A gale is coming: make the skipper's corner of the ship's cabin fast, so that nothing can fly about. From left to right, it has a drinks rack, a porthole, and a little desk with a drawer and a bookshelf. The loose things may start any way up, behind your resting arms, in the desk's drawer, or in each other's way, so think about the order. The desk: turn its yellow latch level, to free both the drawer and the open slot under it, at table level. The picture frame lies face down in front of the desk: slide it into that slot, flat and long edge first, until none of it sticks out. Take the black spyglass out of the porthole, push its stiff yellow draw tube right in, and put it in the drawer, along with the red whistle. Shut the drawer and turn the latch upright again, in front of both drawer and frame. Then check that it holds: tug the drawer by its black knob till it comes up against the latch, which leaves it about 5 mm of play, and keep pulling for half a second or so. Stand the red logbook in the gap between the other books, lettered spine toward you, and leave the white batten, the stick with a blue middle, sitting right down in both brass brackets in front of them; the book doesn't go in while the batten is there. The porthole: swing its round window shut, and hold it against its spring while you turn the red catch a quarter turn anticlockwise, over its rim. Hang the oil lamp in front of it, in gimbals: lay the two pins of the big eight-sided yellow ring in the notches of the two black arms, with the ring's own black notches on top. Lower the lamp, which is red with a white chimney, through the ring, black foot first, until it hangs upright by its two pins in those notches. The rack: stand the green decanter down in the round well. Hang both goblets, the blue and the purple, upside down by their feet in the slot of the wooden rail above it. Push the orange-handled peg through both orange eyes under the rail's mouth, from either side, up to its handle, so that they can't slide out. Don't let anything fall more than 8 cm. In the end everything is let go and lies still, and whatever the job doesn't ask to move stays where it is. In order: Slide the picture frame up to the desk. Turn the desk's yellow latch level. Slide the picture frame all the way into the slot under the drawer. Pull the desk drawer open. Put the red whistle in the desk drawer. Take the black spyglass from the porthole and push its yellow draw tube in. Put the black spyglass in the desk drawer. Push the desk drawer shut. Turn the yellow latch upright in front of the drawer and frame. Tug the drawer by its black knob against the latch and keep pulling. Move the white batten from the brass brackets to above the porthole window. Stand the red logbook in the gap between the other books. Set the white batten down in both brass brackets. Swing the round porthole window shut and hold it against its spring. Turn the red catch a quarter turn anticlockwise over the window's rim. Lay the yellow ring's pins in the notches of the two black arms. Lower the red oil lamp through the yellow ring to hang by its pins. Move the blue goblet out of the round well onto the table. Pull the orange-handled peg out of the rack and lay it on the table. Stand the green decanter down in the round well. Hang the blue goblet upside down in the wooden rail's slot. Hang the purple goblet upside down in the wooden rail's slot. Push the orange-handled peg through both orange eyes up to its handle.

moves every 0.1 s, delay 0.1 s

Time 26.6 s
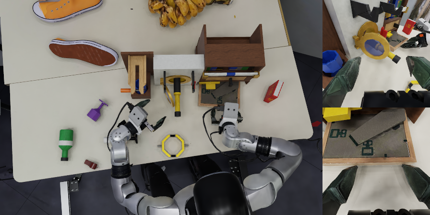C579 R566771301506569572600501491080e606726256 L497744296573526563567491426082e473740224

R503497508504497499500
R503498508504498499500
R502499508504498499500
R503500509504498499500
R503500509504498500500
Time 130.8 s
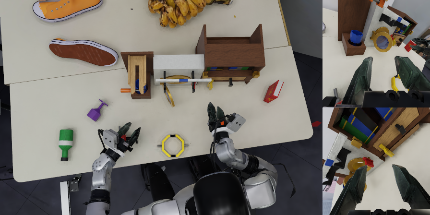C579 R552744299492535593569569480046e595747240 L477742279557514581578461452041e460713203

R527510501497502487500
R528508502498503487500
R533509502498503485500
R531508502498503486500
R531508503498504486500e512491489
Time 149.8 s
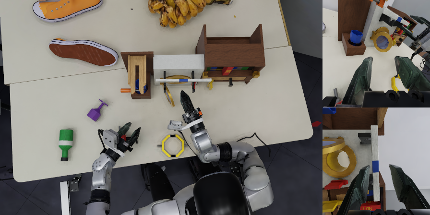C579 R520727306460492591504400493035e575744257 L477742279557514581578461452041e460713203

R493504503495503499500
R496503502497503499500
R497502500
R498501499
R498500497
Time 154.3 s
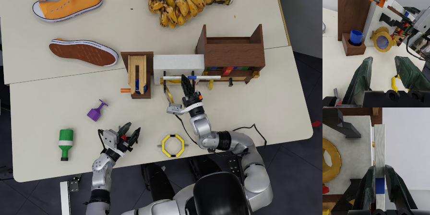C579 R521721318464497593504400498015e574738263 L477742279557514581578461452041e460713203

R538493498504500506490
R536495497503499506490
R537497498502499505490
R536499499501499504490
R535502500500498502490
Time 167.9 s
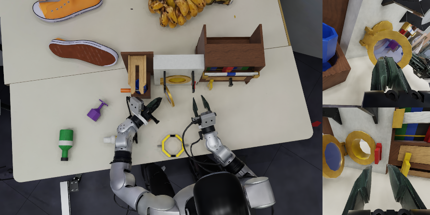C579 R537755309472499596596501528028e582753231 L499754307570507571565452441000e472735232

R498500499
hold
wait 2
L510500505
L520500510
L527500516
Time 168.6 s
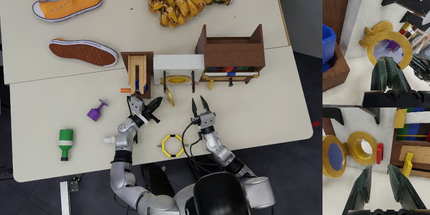C579 R536755308471500596596502529028e582753231 L501754308570506572565452441000e473735233

L528501519
L523502523
L517503524
R497500510 L511504523
R495499517 L506504519
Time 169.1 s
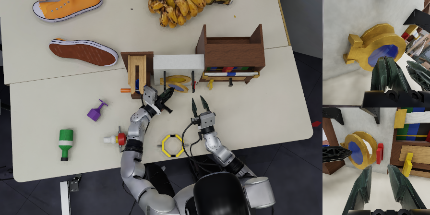C579 R536755309471499596596502529028e581753232 L512754318570506571565452441000e480735242

R496500518 L502504514
R499503515500501499494 L500504507
R499503513500501499494 L499503503
R499501512 L499500503
R500501510 L499500503
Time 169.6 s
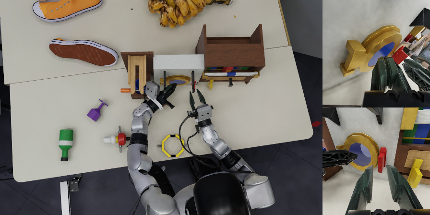C579 R533754315470499595595501530023e578753237 L514754321571506570563451440000e485733247

R501501508 L499501503
R500500508 L499500503
R499499508 L499500503
R499499509 L499500503
R501500507 L499500503
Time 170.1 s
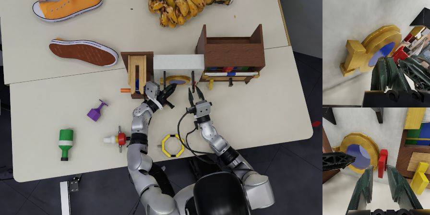C579 R532755318470499595595501530023e577752240 L514755321571506570563451439000e485733247

R501500505500500500485 L499500503
R502500504500500500485 L499500503
R500499503500500500492 L499500503
R498499502500499500495 L499500502
R499499502499499499495 L499500502
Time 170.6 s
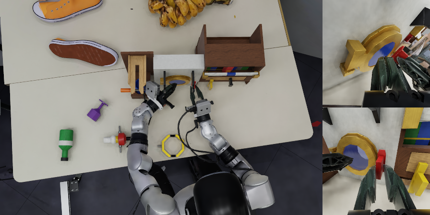C579 R533755319472498596596502528013e577752241 L514755321571506570563452440000e485733247

R498499502499499499495 L499500502
R498499502504499485504 L499500502
R498499502509500470500 L499500502
R498499502512500459500 L499500502
R498499502513500457500 L499500502
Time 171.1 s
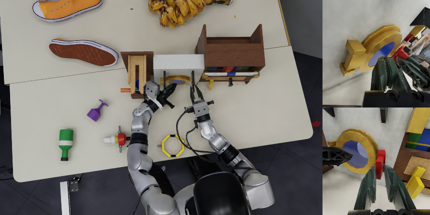C579 R533755319472499596594482527013e578751243 L514755321571506570563452440000e485733247

R498498502513500456500 L499500502
R498498502513500456500 L499500502
R498498502513500457500 L499500502
R498498502513500457500 L499500502
R498498501513500457500 L499500502
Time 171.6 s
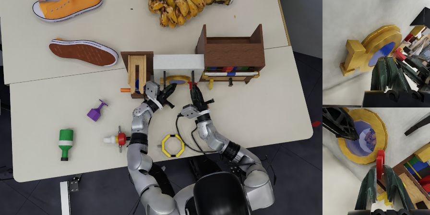C579 R533755320471498596563424517011e581748249 L514755321571506570563452440000e485733247

R499498501513500457500 L499500502
R499497502513500458500 L499500502
R499498501513501458500 L499500502
R500498501509501473500 L499500502
R501498501505501487500 L499500502
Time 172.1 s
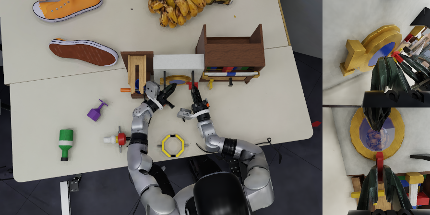C579 R533755320470499595506400501008e582744256 L514755321571506570563452440000e485733247

R501498501502500497518 L499500502
R502498501502500499518 L499500502
R503496503502501500510 L499500502
R504495504502502500500 L499500502
R505495504502502500500 L499500502
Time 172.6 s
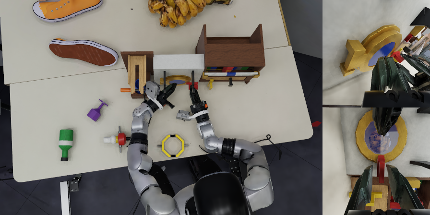C579 R532755319468500595499400500025e581743257 L514755321571506570563452440000e485733247

R503496502 L499500502
R501498501 L499500502
L499500502
L499500502
L499500502
L499500502
L499500502
L499500502
L499500502
L499500502
R503500491 L493500495
R505501482 L486499488500500500500
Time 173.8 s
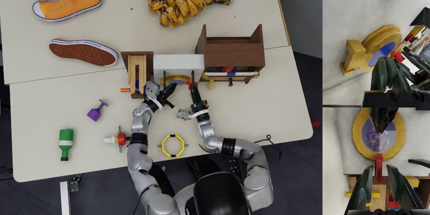C579 R533755320469499595500400498025e582743257 L513755321571507570564452440000e485733247

R506500475 L484497482
R505499473 L487494479500502498500
R510495474498493503510 L490503474499504505527
R514492475496488506510 L490511470499506511527
R507492482496489506506 L497510478499506509519
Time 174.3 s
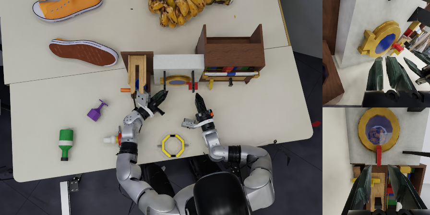C579 R538755310467499594500400499031e589744252 L504756313570512571568456441015e476734239

R503489483496486508500 L500514477498506512500
R509487483496483508500 L499517474497505516500
R515486476497480507500 L498519467496506521500
R510483471498477507500 L502517466496506521500
R507484466502478503500 L503513464495506521500
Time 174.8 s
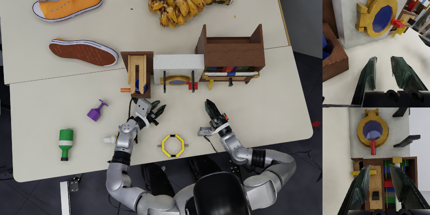C579 R546750303447500585505400503034e606734247 L501761302569532565573471438026e468730231

R505487464505480499500 L504510463495505521500
R501492463507484494500 L505505462493505520500
R500495465509486490500 L506502462492505520500
R496500467510489487500 L505498462489504519500
R495503469510491485500 L505495462487504518500
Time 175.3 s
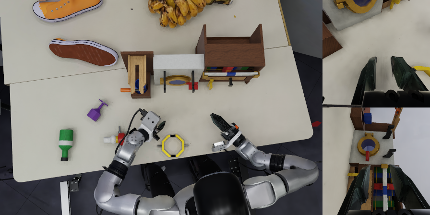C579 R549746289427497568497400493034e615722242 L501762288557559557575491434026e462722224

R494507472510494484500 L504494464486503517500
R495508476509496484500 L502495468486503516500
R496507483506497489500 L501498476489502511500
R495507486505498490500 L499500479489501510500
R495509487504499489500 L498501481489501509500
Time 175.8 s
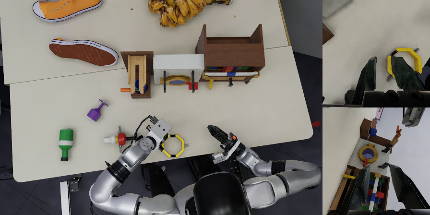C579 R546747280421503562478405476034e616721240 L503757277543579544573499431026e461714226

R495509487503499489500 L498500483490501509500
R496507489502499492500 L499503484491501507500
R498505492500500496500 L500505486491501506500
R500504495 L500507487491501506500
R502504497 L499508488491501507500
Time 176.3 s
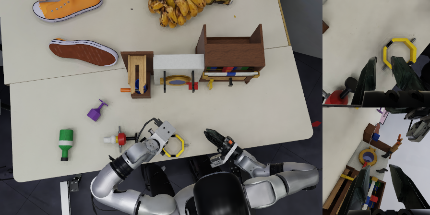C579 R544749276421507561468410470034e616723239 L504756272533588534571501430026e462712231

R502504497 L498509489491500507500
R502504497 L499507491492500505500
R502504497 L499505493494499502500
R501503498 L499504495496499500500
R501502499 L500502497
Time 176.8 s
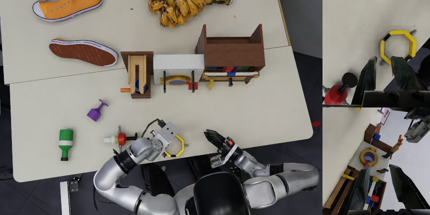C579 R544749276421508561468410471034e616723239 L504758270525593527570501428026e464712235

L500502498
L500502498
L501502498
L501501498
hold
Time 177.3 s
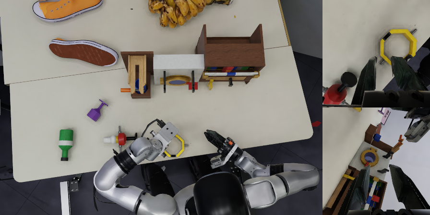C579 R544750276421509561468410472034e616723239 L503758269525593526570500429026e464712235

hold
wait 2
L502509503
L503516505501499501500
L503517507
L501515507
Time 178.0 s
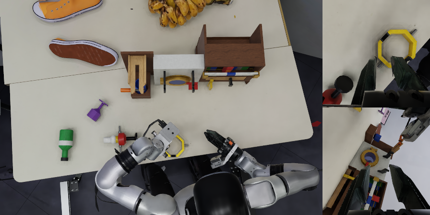C579 R544750276421509561468410472034e616723239 L505762269527593524570498429026e464714235

L500513506
L500511505
L501509504
L501506503
L501506503
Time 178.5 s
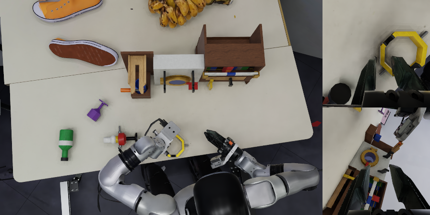C579 R544750276421509561467410472034e616723239 L506767271525593526571500430026e466718237

L501507503
L501509503
L500507503
L500503502
hold
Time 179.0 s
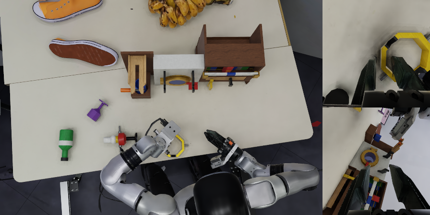C579 R544750276421509561467410472034e616723239 L506769272525593526571500430026e467720237

L500500500501500501473
L500500500501500501473
L501500500500501500487
L501500500500501500493
L501501500500501500493
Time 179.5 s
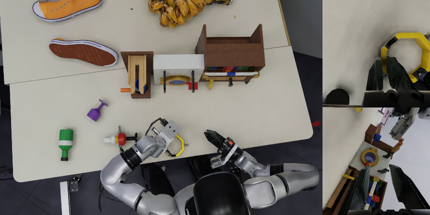C579 R544750276421509561467410472034e616723239 L506770272524593526572501430008e467720237

L500500500500500500493
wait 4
L500489500
R500500499 L500478500
L507472510504500495493
L514472521507500489493
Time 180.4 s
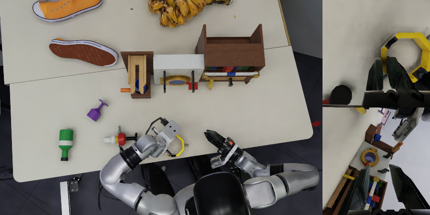C579 R544750276421509561467410472034e616723239 L506766273525593526571501430008e467718238

L519477530510499485493
L521478538513497483493
L514485528510497488493
L512484525509497490493
L512482524509497490493
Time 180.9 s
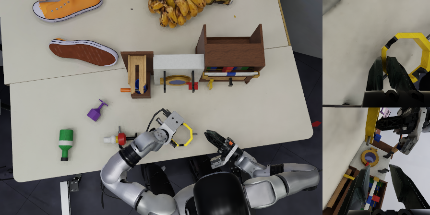C579 R544750276421509561467410472034e616723239 L513759282541584537572495430008e467718239

L513481525509497489493
L508485519507497492493
L505486515506497495493
L503486513505497496493
L502485513505497496493
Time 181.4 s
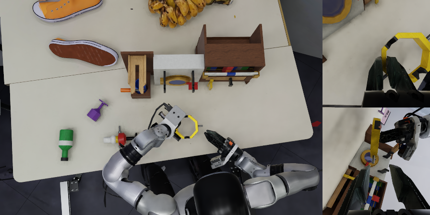C579 R544750276421509561467410472034e616723239 L517754288549575544573493432008e468719240

L502485513505497496493
L502485512505498496493
L502486511504498497493
L502486511504498497493
L502486510504498497493
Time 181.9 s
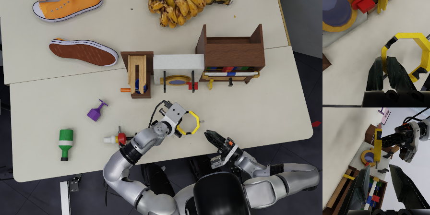C579 R544750276421509561467410472034e616723239 L518751291550572548574494433008e469719241

L501488508504498497493
L501490507503499498493
L501492505503499498493
L500493505
L499494504
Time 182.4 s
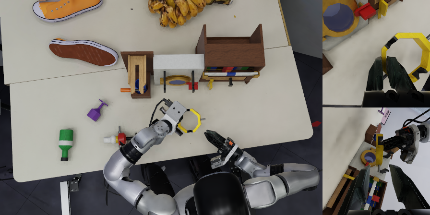C579 R544750276421509561467410472034e616723239 L519750293551570550574493433008e469719241

L499494504
L499495503
L499497502
L500498501
hold
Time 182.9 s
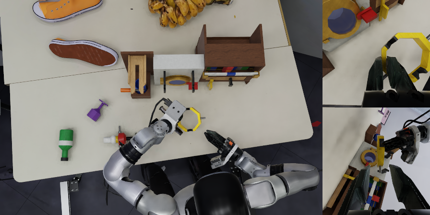C579 R544750276421509561467410472034e616723239 L519748293551569552575494434008e469719241

hold
R492500505
R485501509501501501500
R484501510
R488502511
R491502510
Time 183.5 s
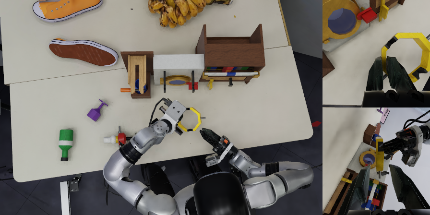C579 R540750278422508562469409472034e614728240 L519748293551568552575494434008e469719241

R491501509
R493501508
R496500506
R496501506
R495500507
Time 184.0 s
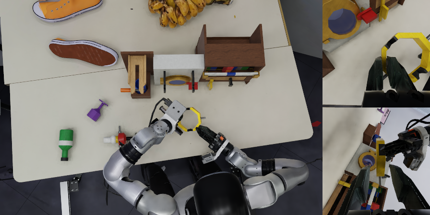C579 R537750280422508561468410472034e611730242 L519748293551568552575494434008e469719241

R493500509
R495500508
R497500506
R499500504
R499499503501501500465
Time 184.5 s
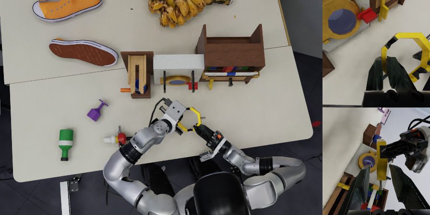C579 R535751282422509561468410472034e610731244 L519748293551568552575494434008e469719241

R499499503501501500465
R499498503501501500480
R501501503501501499486
R501501502501501499486
R501501502500501500486
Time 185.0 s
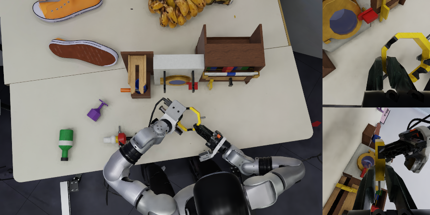C579 R534750282422508562469410471015e610732244 L518748294551568552575495434008e469719241

hold
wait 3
L500500499499500500518
L500500499499500500518
L500501499499500500513
R497495497 L498502501
